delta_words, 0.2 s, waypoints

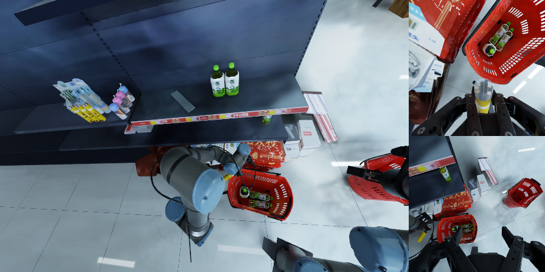R 459 574 134, 18 89 41, 92 0 -40, 87. L 24 1036 303, -19 97 -15, 48 -4 -88, 34. Camera 1596, -16 84 52, 98 19 0

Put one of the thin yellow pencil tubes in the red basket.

R open 1 L right 56 down 47 near 31 tipnear 3 cw 7 tipright 1 close 20
